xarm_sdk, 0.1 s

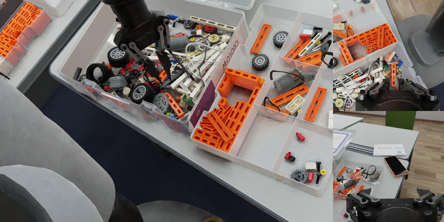R 301 -333 183, 79 19 -58, 26 -97 3, 101. L 298 58 82, -24 -20 -95, -89 44 14, 16. Camera 67 -355 715, 24 50 -84, 50 -80 -33
right.set_servo_cartesian([300.8, -332.6, 182.5, 177.1, -54.3, 17.4])
right.set_gripper_position(850)
left.set_servo_cartesian([297.8, 58.2, 82.0, 171.8, -16.3, -114.1])
left.set_gripper_position(133)

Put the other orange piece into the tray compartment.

left.set_servo_cartesian([294.2, 60.7, 82.0, 171.6, -16.5, -114.0])
left.set_gripper_position(143)
